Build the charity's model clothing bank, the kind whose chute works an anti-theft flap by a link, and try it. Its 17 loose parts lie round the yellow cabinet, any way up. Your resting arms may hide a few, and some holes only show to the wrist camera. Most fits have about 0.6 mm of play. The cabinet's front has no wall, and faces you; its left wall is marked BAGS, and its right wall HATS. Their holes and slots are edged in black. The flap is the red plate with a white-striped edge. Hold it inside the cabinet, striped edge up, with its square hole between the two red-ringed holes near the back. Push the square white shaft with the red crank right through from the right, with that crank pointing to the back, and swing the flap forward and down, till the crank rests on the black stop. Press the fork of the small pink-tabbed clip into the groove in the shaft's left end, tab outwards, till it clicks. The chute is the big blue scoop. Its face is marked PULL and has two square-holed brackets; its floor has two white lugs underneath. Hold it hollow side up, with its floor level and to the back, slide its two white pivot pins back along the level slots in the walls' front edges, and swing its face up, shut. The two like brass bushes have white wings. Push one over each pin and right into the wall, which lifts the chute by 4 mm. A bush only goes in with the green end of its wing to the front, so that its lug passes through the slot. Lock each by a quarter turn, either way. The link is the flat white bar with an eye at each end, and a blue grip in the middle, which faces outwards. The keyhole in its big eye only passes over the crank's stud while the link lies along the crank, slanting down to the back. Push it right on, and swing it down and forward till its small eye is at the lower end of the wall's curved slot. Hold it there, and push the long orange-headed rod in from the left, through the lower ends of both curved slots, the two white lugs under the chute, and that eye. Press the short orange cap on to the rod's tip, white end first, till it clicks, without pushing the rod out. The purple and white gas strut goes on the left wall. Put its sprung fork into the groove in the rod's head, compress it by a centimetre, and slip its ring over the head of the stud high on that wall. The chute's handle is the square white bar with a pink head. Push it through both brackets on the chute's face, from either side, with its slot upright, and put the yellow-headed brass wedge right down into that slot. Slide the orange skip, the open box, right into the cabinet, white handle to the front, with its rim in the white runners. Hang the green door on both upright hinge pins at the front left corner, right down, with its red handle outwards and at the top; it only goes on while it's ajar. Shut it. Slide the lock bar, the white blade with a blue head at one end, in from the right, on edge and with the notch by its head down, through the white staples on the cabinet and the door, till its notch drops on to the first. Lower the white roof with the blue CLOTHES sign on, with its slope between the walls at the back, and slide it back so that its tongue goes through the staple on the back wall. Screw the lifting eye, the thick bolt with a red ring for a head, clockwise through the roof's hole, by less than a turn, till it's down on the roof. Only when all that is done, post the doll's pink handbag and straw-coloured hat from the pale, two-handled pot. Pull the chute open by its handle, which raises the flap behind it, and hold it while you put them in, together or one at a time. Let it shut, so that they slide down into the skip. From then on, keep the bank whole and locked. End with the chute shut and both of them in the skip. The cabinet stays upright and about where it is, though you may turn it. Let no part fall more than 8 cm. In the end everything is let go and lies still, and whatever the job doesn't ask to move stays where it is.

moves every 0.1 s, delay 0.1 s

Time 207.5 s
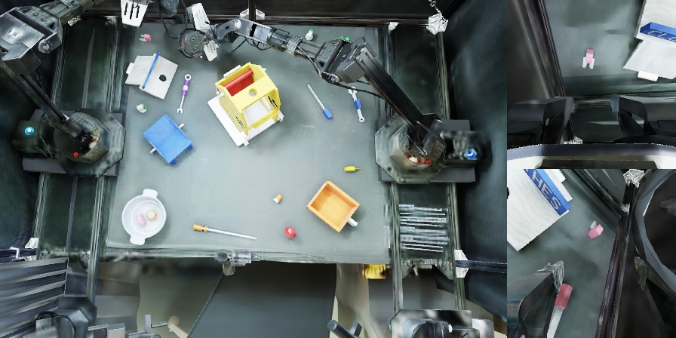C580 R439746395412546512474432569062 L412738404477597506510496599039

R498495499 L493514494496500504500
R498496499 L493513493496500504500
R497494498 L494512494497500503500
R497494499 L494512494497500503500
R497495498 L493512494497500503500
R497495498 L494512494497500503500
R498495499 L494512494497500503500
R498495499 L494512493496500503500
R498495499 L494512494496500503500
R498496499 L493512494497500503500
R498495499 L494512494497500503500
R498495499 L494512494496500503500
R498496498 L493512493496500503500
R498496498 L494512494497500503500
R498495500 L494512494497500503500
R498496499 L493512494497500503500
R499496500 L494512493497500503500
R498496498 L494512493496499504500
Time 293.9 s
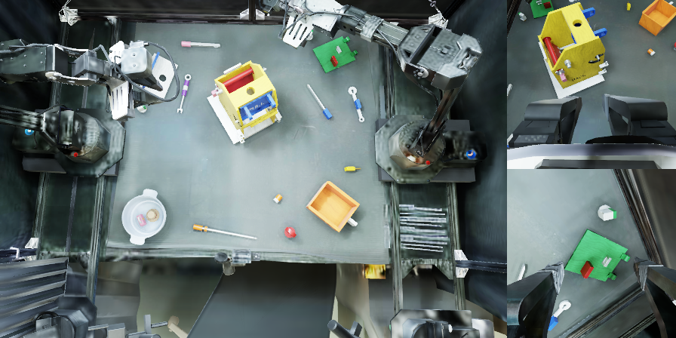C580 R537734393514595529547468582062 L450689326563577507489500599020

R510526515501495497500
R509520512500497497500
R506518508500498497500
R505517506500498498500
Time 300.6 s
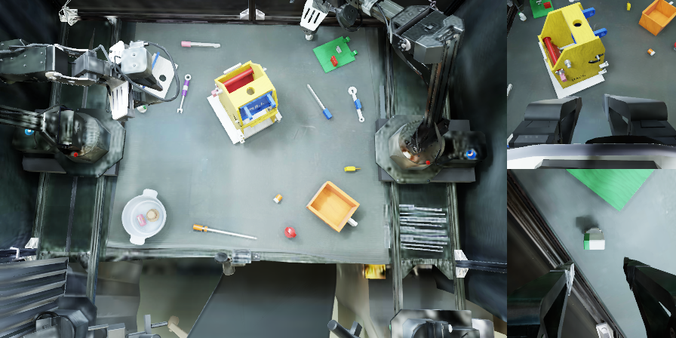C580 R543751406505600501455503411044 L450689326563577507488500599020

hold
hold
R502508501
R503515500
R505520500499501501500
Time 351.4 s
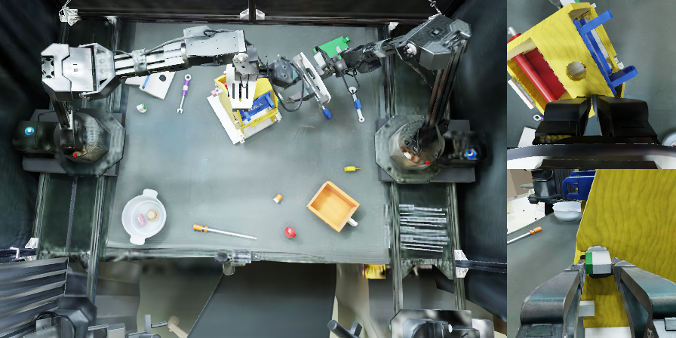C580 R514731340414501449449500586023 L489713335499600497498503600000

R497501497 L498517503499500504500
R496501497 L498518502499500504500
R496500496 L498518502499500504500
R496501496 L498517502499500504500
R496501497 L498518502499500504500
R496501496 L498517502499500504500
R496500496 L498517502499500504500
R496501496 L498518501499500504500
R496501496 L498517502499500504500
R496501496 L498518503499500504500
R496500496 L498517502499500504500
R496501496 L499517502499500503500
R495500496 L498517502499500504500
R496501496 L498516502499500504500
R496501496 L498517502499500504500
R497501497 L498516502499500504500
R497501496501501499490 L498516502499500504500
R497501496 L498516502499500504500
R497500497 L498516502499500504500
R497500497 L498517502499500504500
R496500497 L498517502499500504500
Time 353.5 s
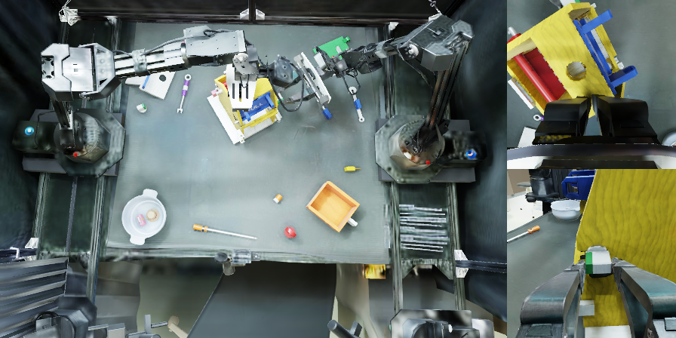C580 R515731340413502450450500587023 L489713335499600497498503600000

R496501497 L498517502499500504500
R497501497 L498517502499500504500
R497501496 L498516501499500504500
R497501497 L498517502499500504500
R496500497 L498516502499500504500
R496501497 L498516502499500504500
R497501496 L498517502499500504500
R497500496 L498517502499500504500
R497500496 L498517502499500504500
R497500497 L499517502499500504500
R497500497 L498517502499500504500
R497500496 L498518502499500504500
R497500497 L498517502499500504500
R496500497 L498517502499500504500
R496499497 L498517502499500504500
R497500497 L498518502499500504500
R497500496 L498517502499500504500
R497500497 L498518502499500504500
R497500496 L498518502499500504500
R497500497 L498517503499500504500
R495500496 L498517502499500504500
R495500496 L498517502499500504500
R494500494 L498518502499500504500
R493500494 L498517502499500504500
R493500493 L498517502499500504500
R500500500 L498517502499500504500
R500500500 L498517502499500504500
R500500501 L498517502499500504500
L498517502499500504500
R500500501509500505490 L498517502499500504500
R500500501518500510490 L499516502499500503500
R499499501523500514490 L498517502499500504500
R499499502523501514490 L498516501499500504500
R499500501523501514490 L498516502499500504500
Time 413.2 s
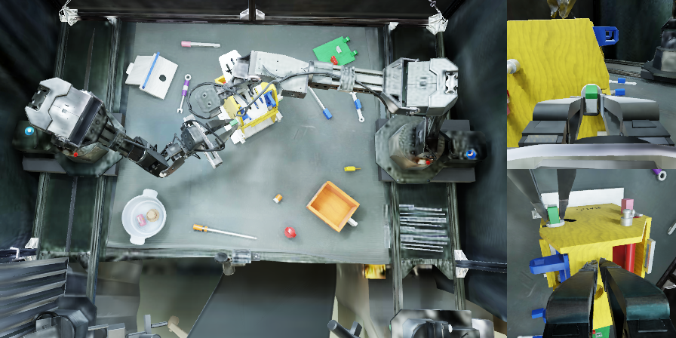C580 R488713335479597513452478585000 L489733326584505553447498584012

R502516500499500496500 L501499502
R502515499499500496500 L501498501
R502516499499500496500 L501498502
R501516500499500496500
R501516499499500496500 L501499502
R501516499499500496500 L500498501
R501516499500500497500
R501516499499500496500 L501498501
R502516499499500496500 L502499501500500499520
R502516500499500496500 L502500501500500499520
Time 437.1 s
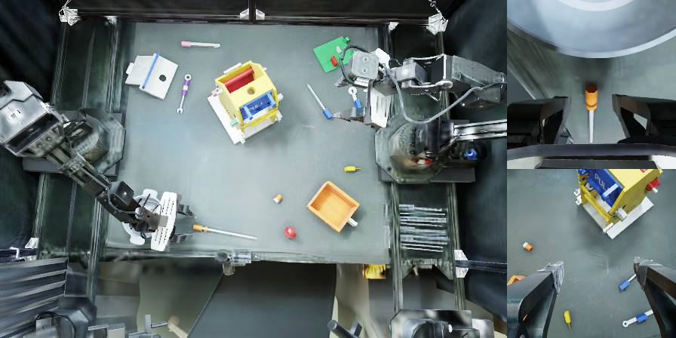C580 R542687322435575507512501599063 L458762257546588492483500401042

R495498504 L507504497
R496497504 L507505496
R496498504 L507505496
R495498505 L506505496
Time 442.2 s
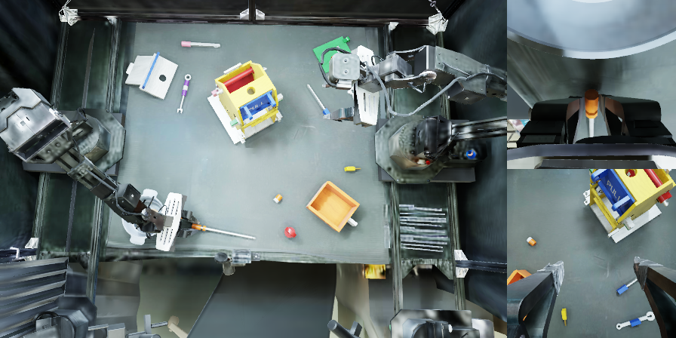C580 R533685321441581500499499600063 L460764257545589492482501402014

R435503509498480488500 L500466508498494499490
R436509510497479490500 L494467524499486498490
R437513512496479492500 L489470539500479499490
R440520514495479495500 L483474550500475499490
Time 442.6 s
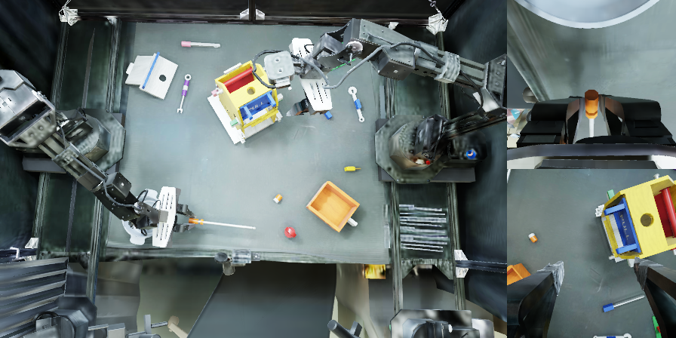C580 R512688322456588484471503596063 L459754262547588497493500400014

R443524515494479496500 L480476554500474499490
R447529517493478498500 L477479556500473498490
R450531517493478499500 L474481557501473498490
R461529517494482500500 L473483556501473498490
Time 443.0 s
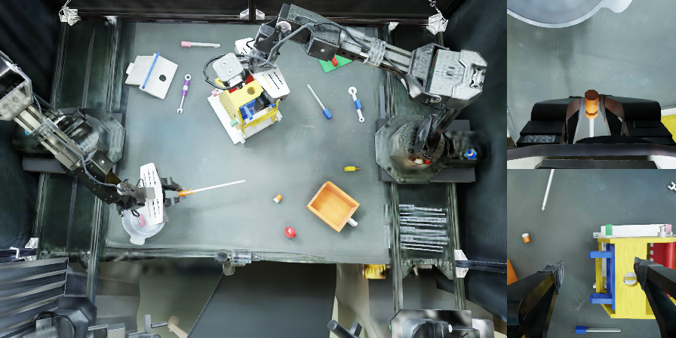C580 R492698325469589467446512583063 L452745281547588513526500403014

R470524514494486501500 L471485556501473498490
R483512510496492502500 L486491540501482499490
R492501507499497502500 L502496523501492499490
R497495506 L509499512
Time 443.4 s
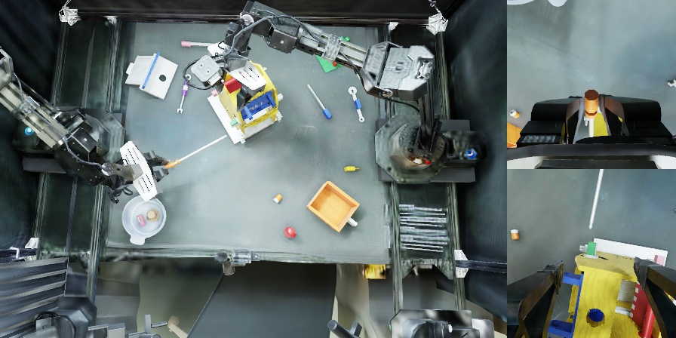C580 R483708328476587457433518572063 L445740298544586525551500414014

R498493505 L509501507
R498494505 L506501503
R499495505 L504500500
R499495505 L503500500
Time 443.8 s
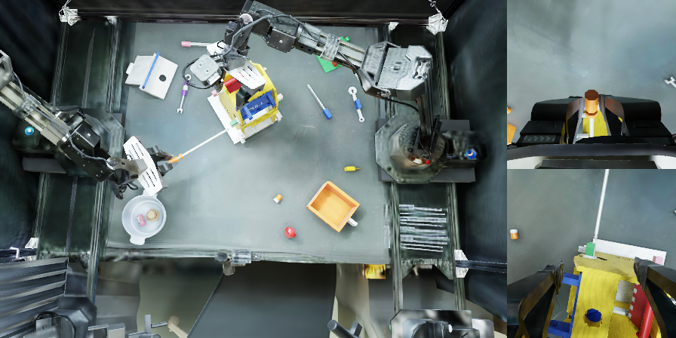C580 R483707328476587457433517572063 L447740301543586526553500415014

R499495505 L502500499
R499495505 L502500499
R499495505 L503499499
R499494505 L502500499
R499494504 L502500499
R499495505 L502500499
R499495505 L502500499
R499494506 L502500499
R499495505 L502500499
R499496504 L503500499
R499497504 L502500499
R500498501 L502499499
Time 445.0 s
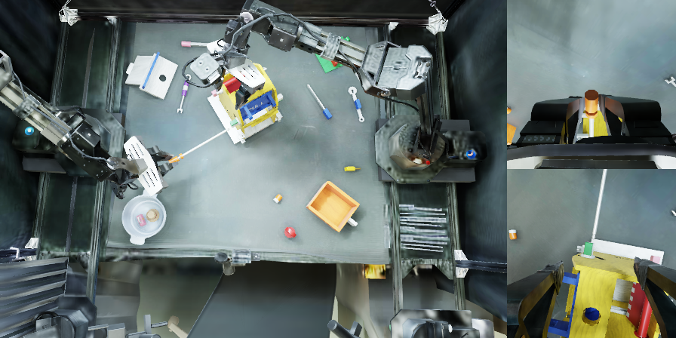C580 R483707329475587457433517572063 L447740301543586526552500415014

R500498502 L502500499
R500498501 L502500499
R500498501 L503499499
L502500499
R500498500 L502500499
L503499499
L502500499
R500498500 L502500499
L502499500
R500498500 L502500499
R500486498504499504500 L502499498
R501473497508497507500 L502500499
R504453492519493512500 L502500499
R507440486529489515500 L502500499
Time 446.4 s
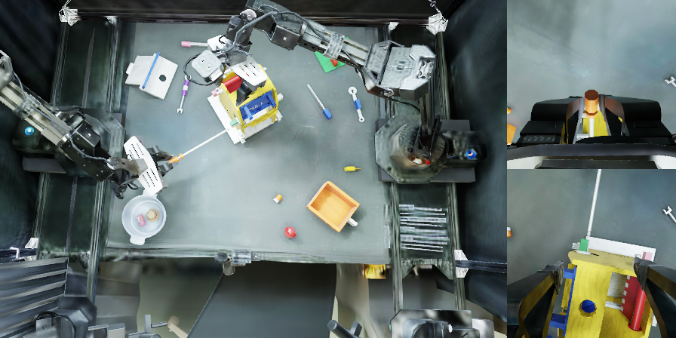C580 R483703331472588462432509572063 L447740301543586526552500415014

R509441480537485514500 L502500499
R511451481542484512500 L502499499
R508475485544483505500 L502500499
R507498489545483498500 L502499499
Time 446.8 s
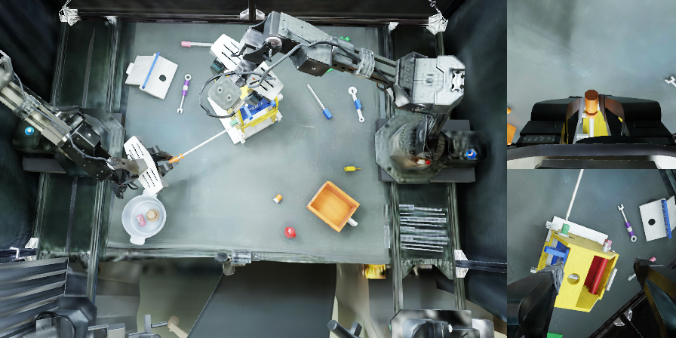C580 R486685326462592497421469554063 L447740301543586526552500415014

R503521488544481491500 L502499499
R500532487544480488500 L502499499
R498541485543479485500 L502499499
R496550483542478482500 L502499499
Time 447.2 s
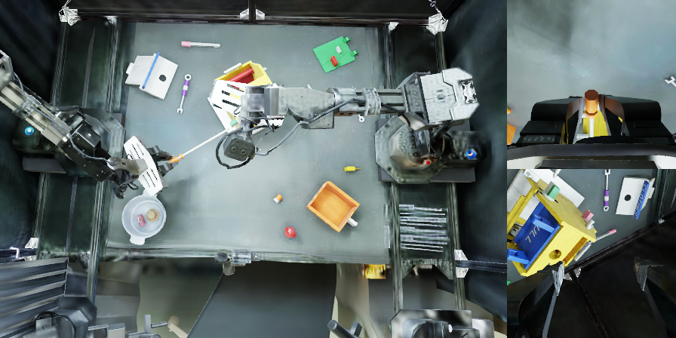C580 R487690322466587536410459514063 L447740301543586526552500415014

R497559481539478480500 L502499499
R499563480537477479500 L502499499
R502566481534478478500 L502499499
R504567482532479477500 L502499499
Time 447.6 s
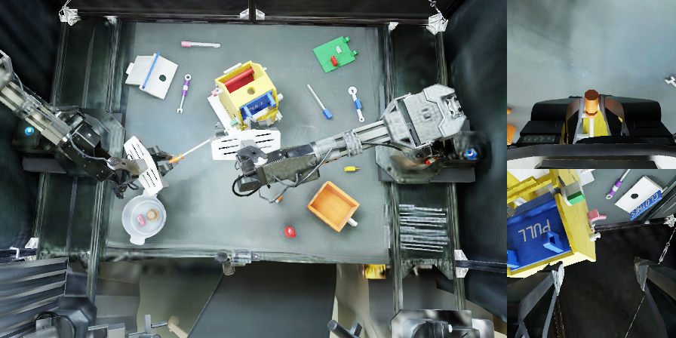C580 R486710316472571564404484475063 L447740301543586526552500415014

R506558487525484481500 L502499499
R507547491519487484500 L502499499
R505528495512492491500 L502499499
R503513497507495495500 L502499499
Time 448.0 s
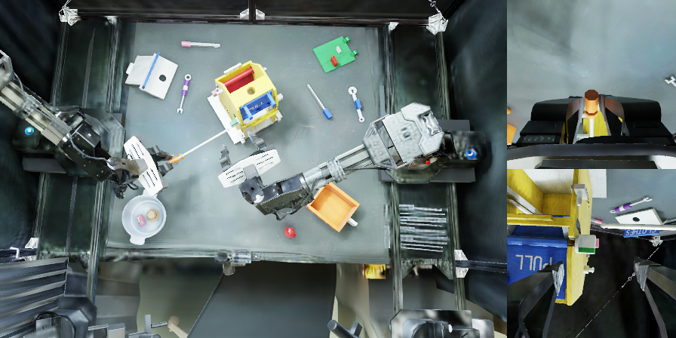C580 R488728312473559576410512459063 L447740301543586526552500415014

R502504498504497498500 L503498498
R502504498503498498500 L502499499
R501504498503498498500 L502499499
R502503497503498498500 L502499499
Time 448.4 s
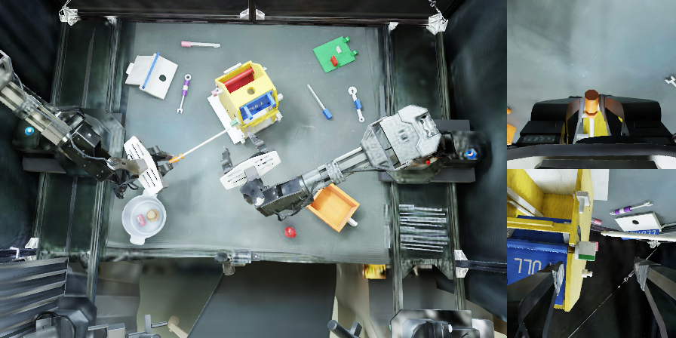C580 R488729312473558577411515457063 L447740301543586526552500415014

R502503497503498499500 L502499499
R501503497503498499500 L502499499
R502503497502498499500 L502499499
R501503498502498499500 L502499499
R501503497502498499500 L502499499
R502502497503499499500 L502499499
R502502497503499499500 L502499499
R501502497502498499500 L502499499
R501501497 L502499499
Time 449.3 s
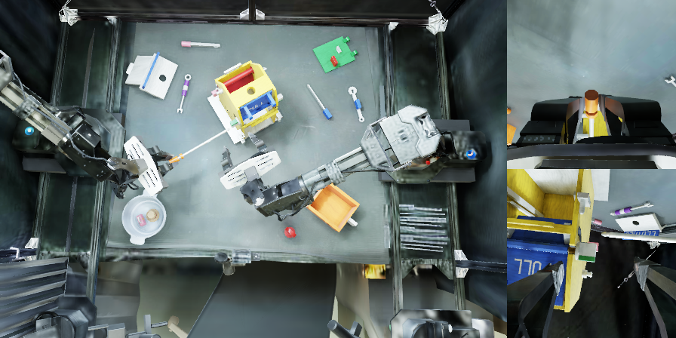C580 R488730312473558577411515458063 L447740301543586526552500415014

R501502497 L502499499
R502501498503499499500 L502499499
R502502497502499499500 L502499499
R501502498 L502499499
R501502498502498499500 L502499499
R501502497503498499500 L502499499
R501502497502498499500 L502499499
R501502497502498499500 L502499499
R501501498 L502499499
R501502497503498499500 L502499499
R501501497502498499500 L505499500
R501501497502498499500 L509498502500501501490
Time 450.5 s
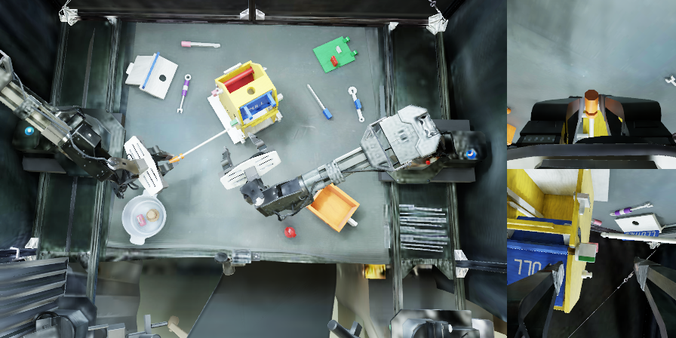C580 R488730312473558577411515457063 L447740301543586527552500415014

R501501497 L508499502
R501501497503498499500 L507499502
R502501498503499499500 L507499501
R501502498 L507499502
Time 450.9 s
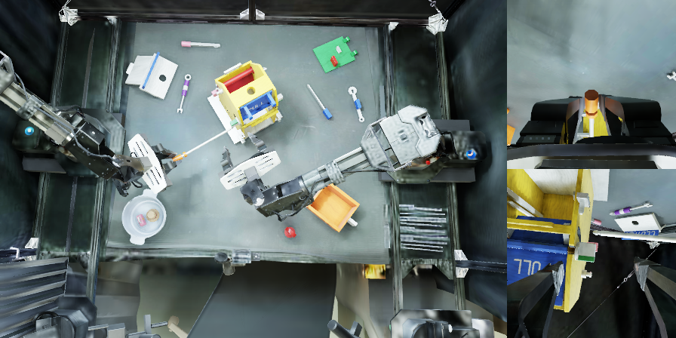C580 R488730312473558577411515457063 L449740302542587527552501414014

R501503498 L508499502
R501502499 L509498502
R501502498 L509498502
R501502498 L506499501
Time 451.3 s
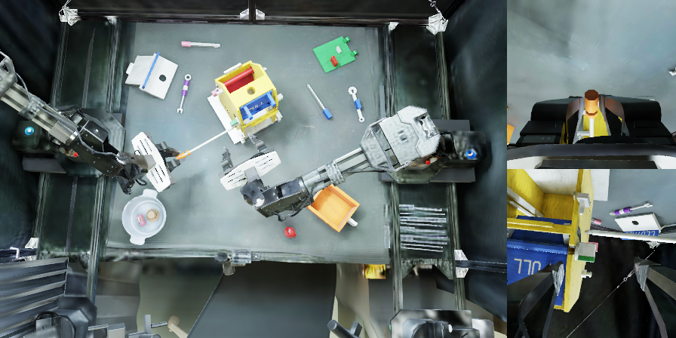C580 R488730312473558577411515457063 L452740304542587527552501414014

R501501499 L503499499
R501501499 L502499498
R501501498 L501499498
L501499498
R501502498 L502499498
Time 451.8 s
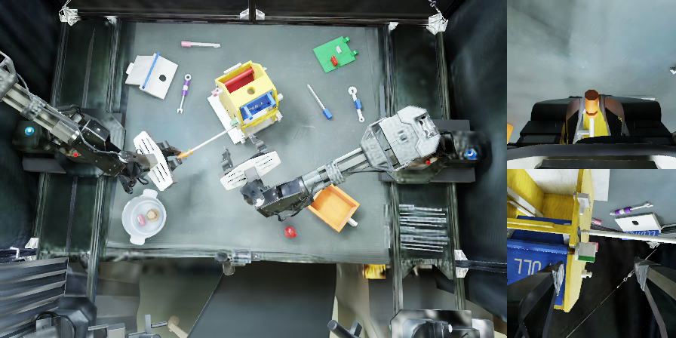C580 R488730312473557577411515457063 L452740304542587527552501414014

R501501499 L501499498
R501502499 L501499498
R501502500 L501499498
R501502499 L502499498
L501499498
L501499498
L501499498
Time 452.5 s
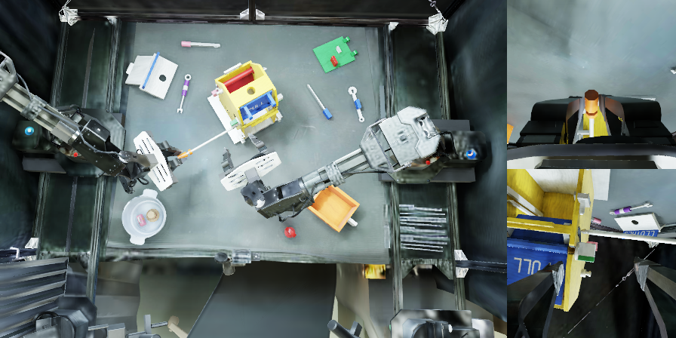C580 R488730311473557578411516457063 L453740304542587527552501414014

L501499499
L501499498
hold
L501499498
hold
L500500499500501501490
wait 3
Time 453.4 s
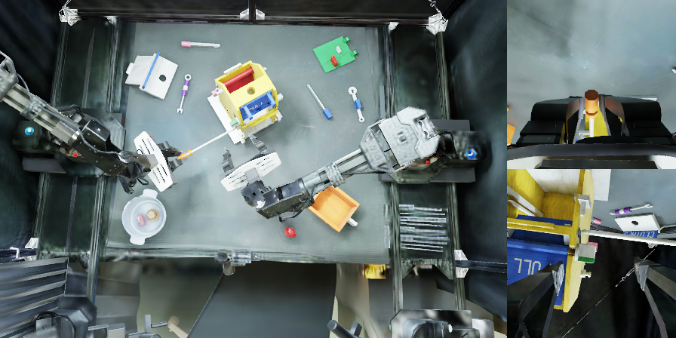C580 R488730311473556578412517457063 L453740303542587526551501414014

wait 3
L500499501499498500490
L500500503
L500500502
hold
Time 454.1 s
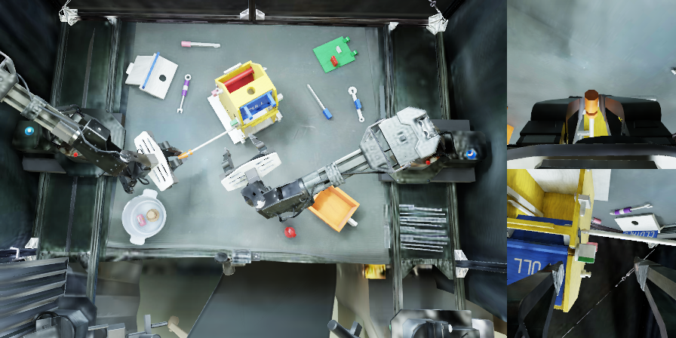C580 R488730311473556578412517457063 L453740304541587526552501414014

hold
hold
L500499501500499499490
L501499502
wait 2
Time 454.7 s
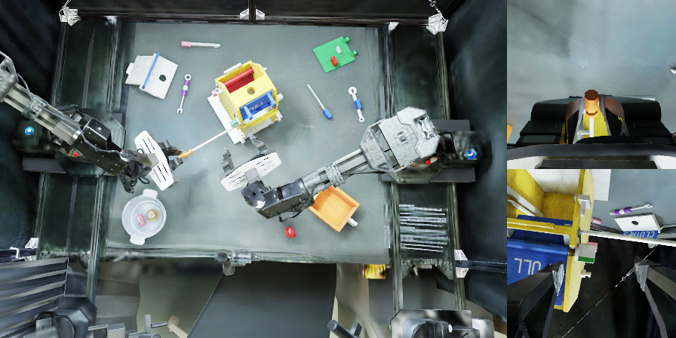C580 R489730311473556578412517457063 L453740304542587526552501415014

hold
hold
hold
L501500501
L504499501
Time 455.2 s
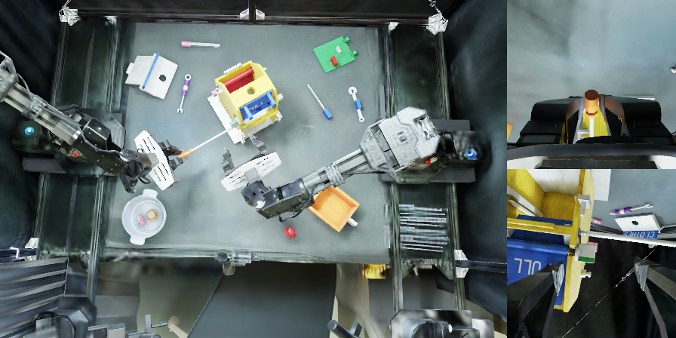C580 R489730311473556578412517457063 L453740304542587527552501415014

L506499501
L508499501
L507500501
L507499502
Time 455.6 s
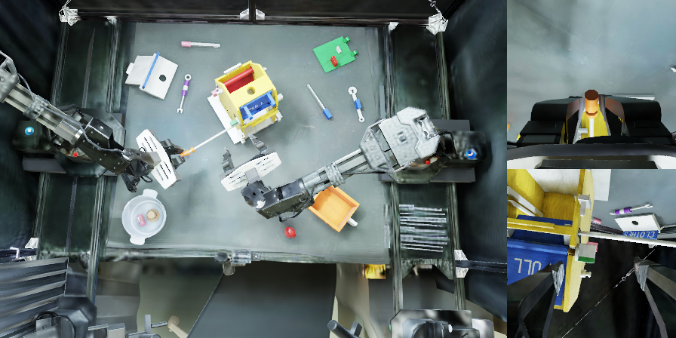C580 R489730311473556578412517457063 L455740305542587527553501415014

L507499501
L506500502
L500500500
L500500500
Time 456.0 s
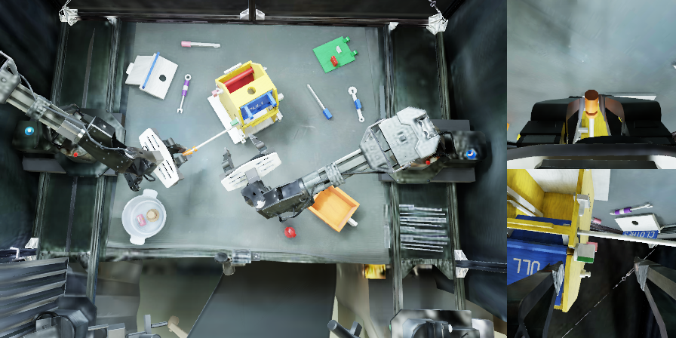C580 R489730311473556578411517457063 L456740306542587527553501415014

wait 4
L500500500
L500500499
hold
L501500498
L501499498
hold
L500500498
L501500498
L501500498500501500490
L501500498
L501500498
L501499497
L501499498
L501500497
L501500497
L501500497
L501500498
L501499498
L501500498
L502499498
hold
L501500497
L500501498
L501499498
L501500498
L501499498
L501500498
L501500498
L501499498
hold
L501499498
L502499498
L501500498
L501499498
L501500498
L500500497
L499499497
L499500496
L498499495
L498500496
L499500496
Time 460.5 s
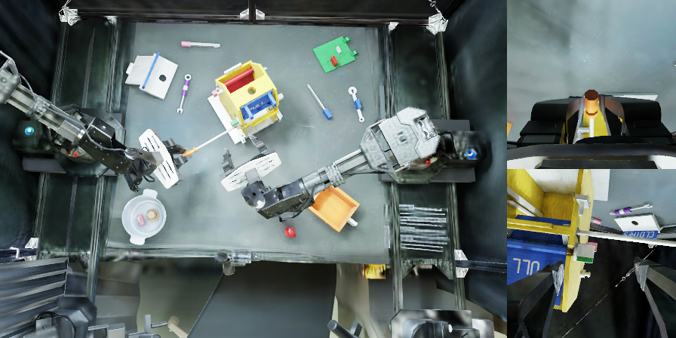C580 R489730311473556578412517457063 L456740305542587526552501415014

L499500497
L498500498
L499500498
L499500498
L499500498
L499500498
L499500498
L499500498
L499500498
L500500497
L499499498
L499500497
L499500497
L499500497
L499500497
L499500497
L499500497
L499500497
hold
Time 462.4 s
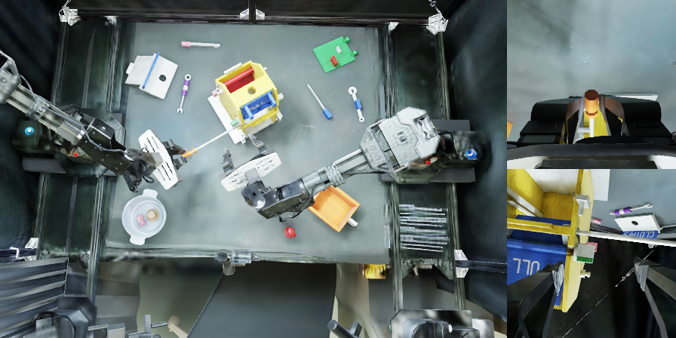C580 R489730311473556578412517457063 L456740305542587526552501415014

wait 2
L502500499
L503500500
L505500501
L506500502
L507500503
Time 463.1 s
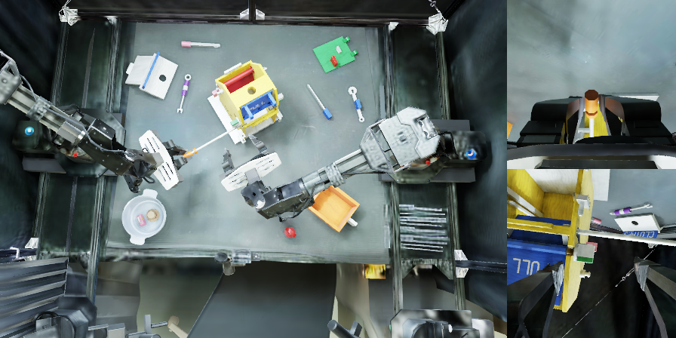C580 R489730311473556578412517457063 L456740305542587526552501415014

L507499504
L506499504
L507499503
L507500504
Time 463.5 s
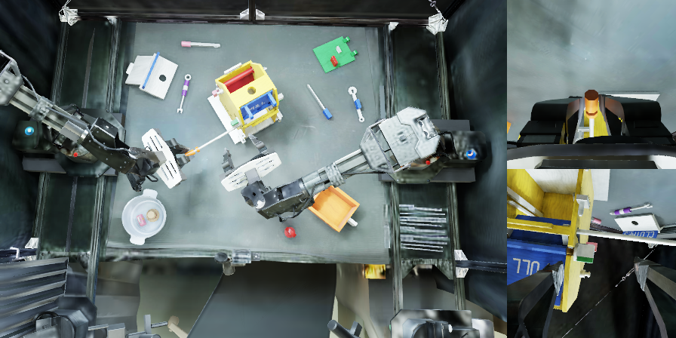C580 R489730311473556578412517457063 L458740306542587526553500415014

L507500504
L505499502
L504500501
L503500500
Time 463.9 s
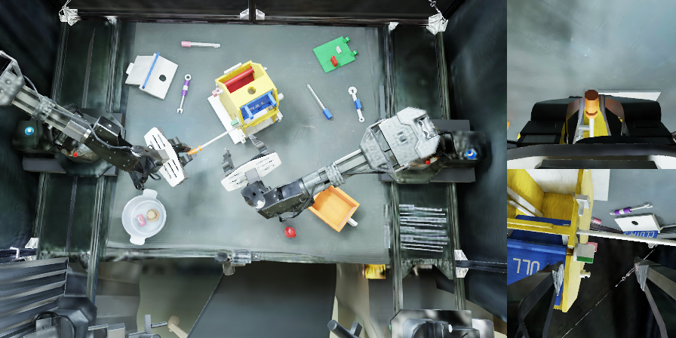C580 R489730311473556578412517457063 L459740306542587526553500415014

L502500501
hold
L502499500
L502499500
hold
hold
L502499500
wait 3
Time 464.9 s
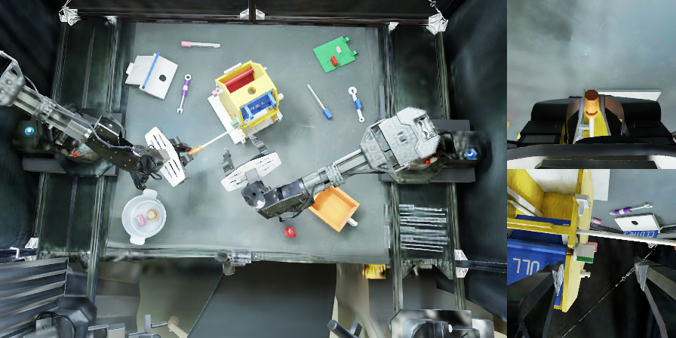C580 R489730311473556578412517457063 L460740307542587526553500415013

L503500502
L505500503
L506500504
L506500504
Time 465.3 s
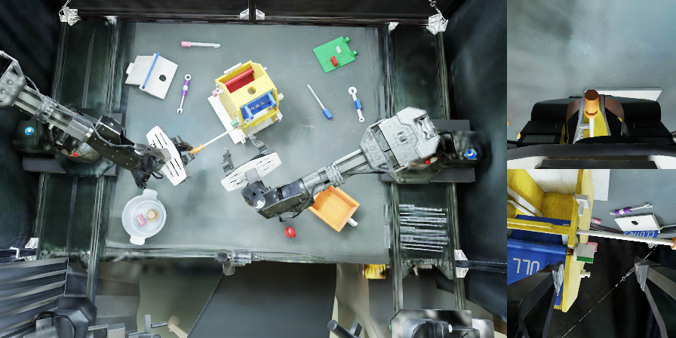C580 R489730311473556578412517457063 L461740307542587526552501415013

L507500504
L506500504500501500490
L506500504
L506500505
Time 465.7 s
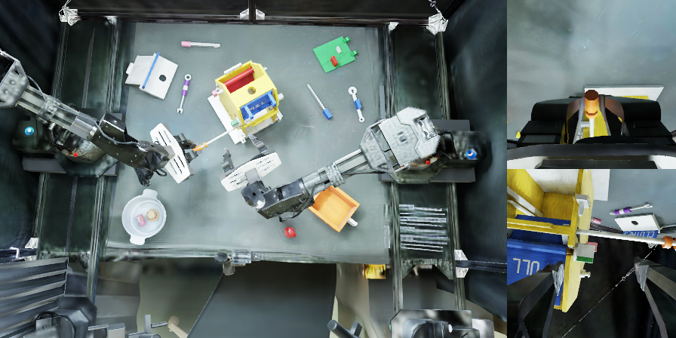C580 R489730311473556578412517457063 L463740309542587526552501414013

L507500505
L507500504
L507500504
L506500504501500500490
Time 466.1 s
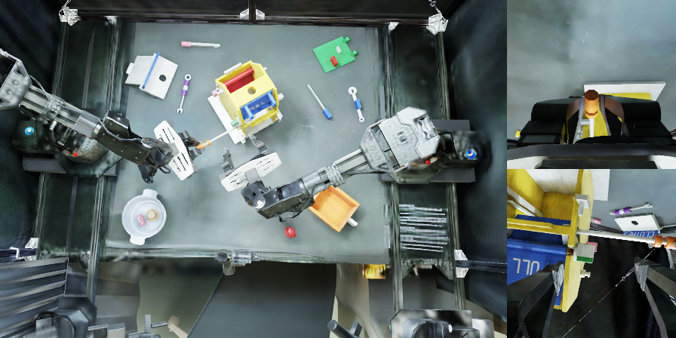C580 R489730311473556578412517457063 L465740311542587526551501414013

L506500504
L506500505
L507500504
L507500504
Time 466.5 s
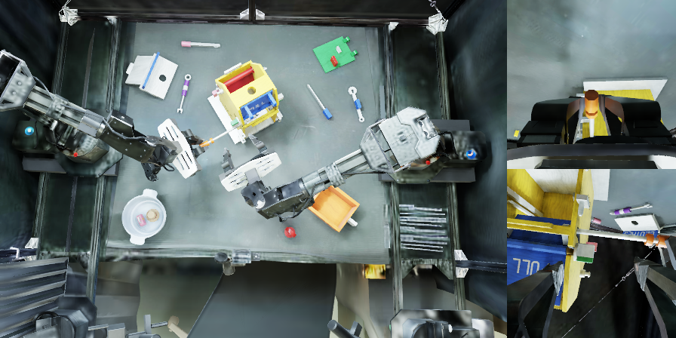C580 R489730311473556578412517457063 L467740312542587527551502414013

L506500505
L506500504
L506500505
L507499504
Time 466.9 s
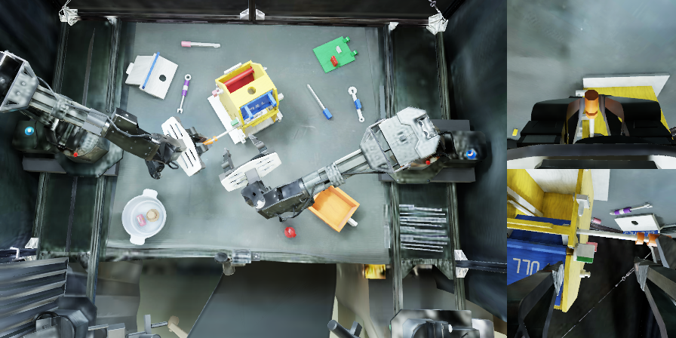C580 R489730311473556578412517457063 L470740313542587527551502414013

L506500504
L507500504
L507500504
L506501504
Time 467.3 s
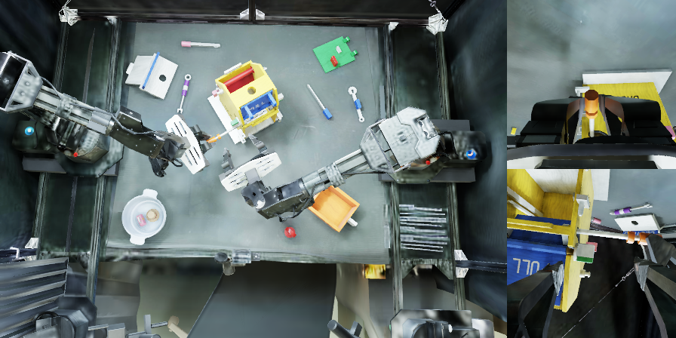C580 R489730311473556578412517457063 L472740315542587527551502414013

L503500502
hold
hold
hold
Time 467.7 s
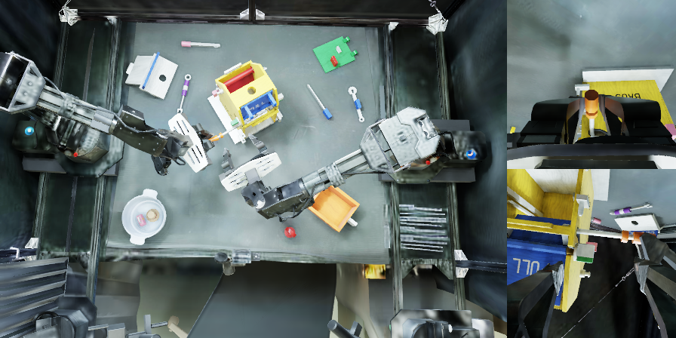C580 R489730311473556578412517457063 L473740316542587527551502414013

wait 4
L502500502
L505499502
L506500505
L507500505
L507500504
L507500505
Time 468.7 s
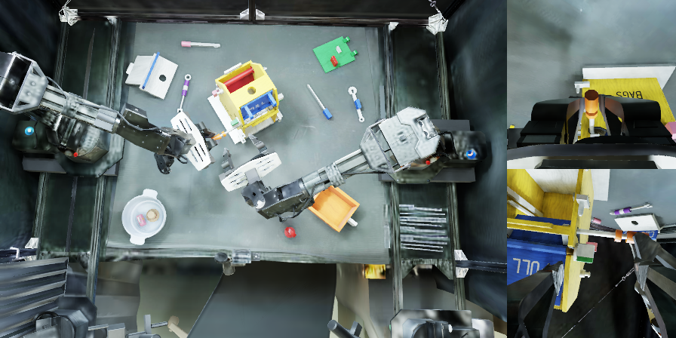C580 R489730311473556578412517457063 L475740317542587526551501414013

L507500505
L508499505
L507500504
L507500505
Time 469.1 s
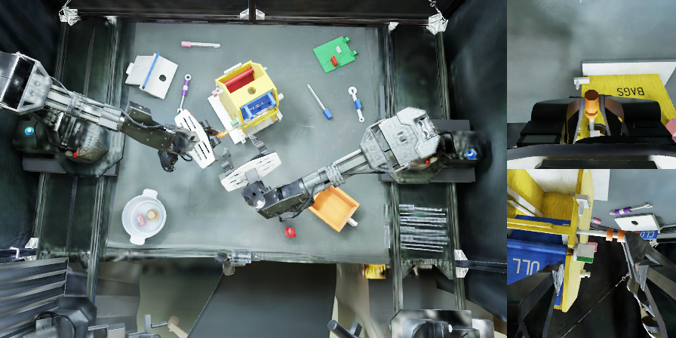C580 R489730311473556578412517457063 L478740318542587526551501414013

L505500504
L503501502
hold
hold
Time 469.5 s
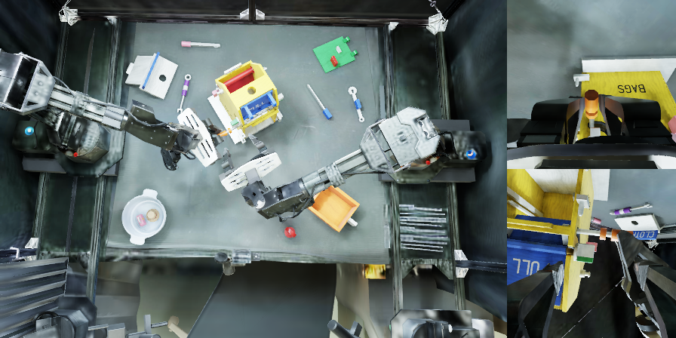C580 R489730311473556578412517457063 L479740319542587526551501414013

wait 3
R509492494497501499500
R519484489495502499500
R537475494487509502500
R551470500480514505500
R558475515476522509500
